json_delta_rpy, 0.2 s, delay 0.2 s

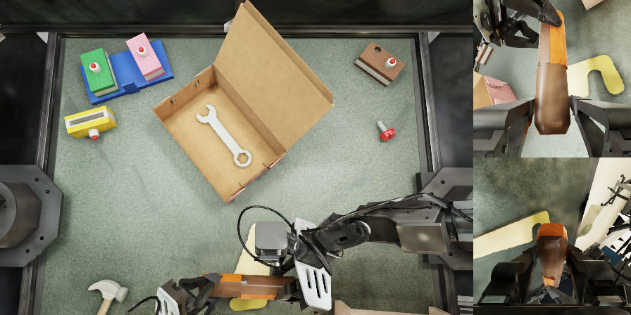R -125 -70 99, -53 48 -70, -80 1 60, 36. L -125 40 103, 40 -70 -59, -80 5 -60, 36. Camera -1 2 712, 18 1 -98, 1 -100 0

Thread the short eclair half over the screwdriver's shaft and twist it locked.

{"right": {"position": {"x": -2.0, "y": -0.1, "z": 1.2}, "rotation": {"roll": 0.1, "pitch": -7.6, "yaw": -0.2}, "grip": 0.00}, "left": {"position": {"x": 1.9, "y": 0.3, "z": 0.0}, "rotation": {"roll": -0.3, "pitch": 7.6, "yaw": 0.3}, "grip": 0.00}}
